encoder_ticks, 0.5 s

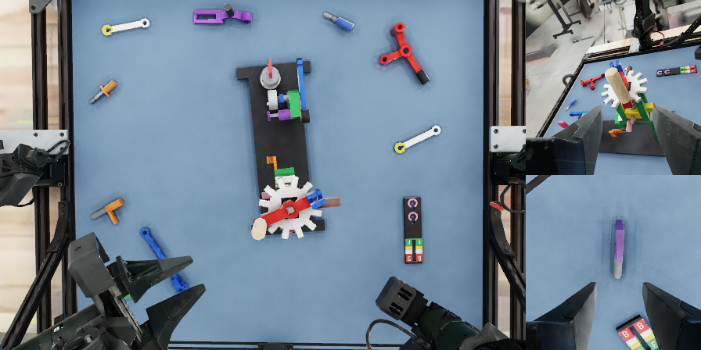R joints 51 103 68 -52 -1 -5, -256 -261 59, -5 3 -100, 53 85 0, 35. L joints -41 87 82 -45 -57 -20, -123 101 317, 41 -82 -41, -89 -26 -38, 38. Camera 4 2 697, -2 3 -100, 0 -100 -3
2633,3223,2816,1461,2032,1988,35,1586,3032,2980,1533,1394,1823,38

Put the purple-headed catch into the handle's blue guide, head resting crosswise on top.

2634,3245,2800,1496,2032,1984,23,1586,3032,2980,1532,1394,1823,39
